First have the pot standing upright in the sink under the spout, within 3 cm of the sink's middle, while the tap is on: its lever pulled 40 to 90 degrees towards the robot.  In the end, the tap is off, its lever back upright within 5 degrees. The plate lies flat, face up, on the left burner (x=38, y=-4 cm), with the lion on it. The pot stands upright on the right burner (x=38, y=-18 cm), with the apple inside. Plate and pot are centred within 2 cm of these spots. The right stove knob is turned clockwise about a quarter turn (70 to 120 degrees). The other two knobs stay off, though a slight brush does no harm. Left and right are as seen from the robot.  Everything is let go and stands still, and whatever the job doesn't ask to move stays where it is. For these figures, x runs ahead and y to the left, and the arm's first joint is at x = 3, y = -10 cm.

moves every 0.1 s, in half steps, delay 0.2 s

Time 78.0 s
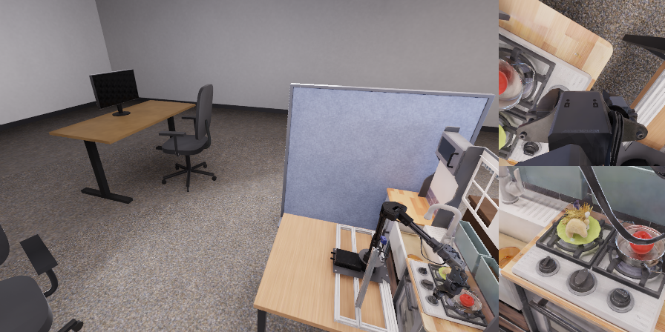C527 R687722409501600498598500518049

hold
hold
hold
hold
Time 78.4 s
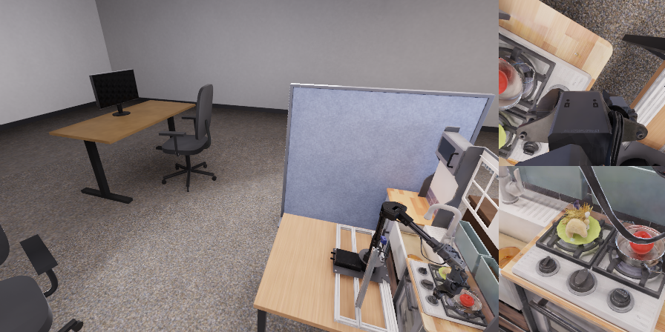C527 R687721409501600499598500518049

hold
hold
hold
hold
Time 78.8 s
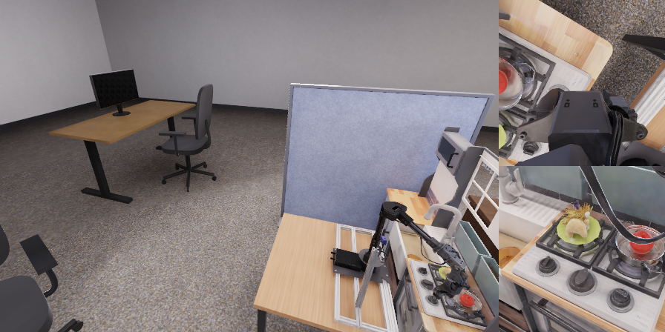C527 R687721409501600499598500518049

hold
hold
hold
hold
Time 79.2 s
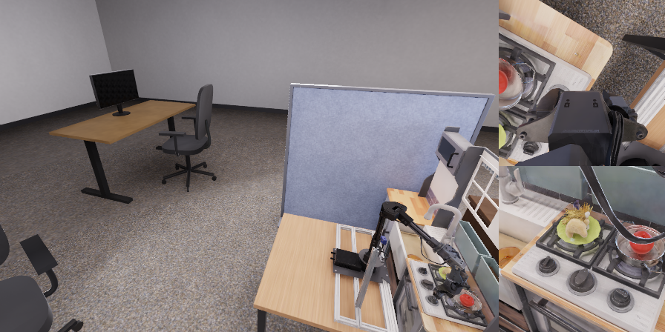C527 R687721409501600498598500518049

done
